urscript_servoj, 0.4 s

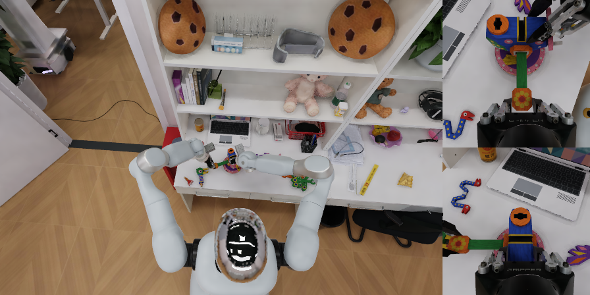R joints 25 66 -88 91 130 -20 40, 587 -25 110, 46 18 -87, 36 -93 0, 44. L joints -38 -65 116 -78 -88 22 27, 555 101 86, 11 -32 -94, -93 -36 2, 36. Camera -86 42 1442, 49 1 -87, 0 -100 -1
servoj([0.4446, 1.1531, -1.5442, 1.5809, 2.2749, -0.3460, 0.7038]) # right
rq_move(145) # right
servoj([-0.6600, -1.1329, 2.0232, -1.3636, -1.5326, 0.3914, 0.4695]) # left
rq_move(166) # left

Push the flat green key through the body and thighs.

servoj([0.4583, 1.1605, -1.5628, 1.5810, 2.2863, -0.3378, 0.6963]) # right
rq_move(255) # right
servoj([-0.6591, -1.1647, 2.0329, -1.3457, -1.5629, 0.3852, 0.4667]) # left
rq_move(255) # left
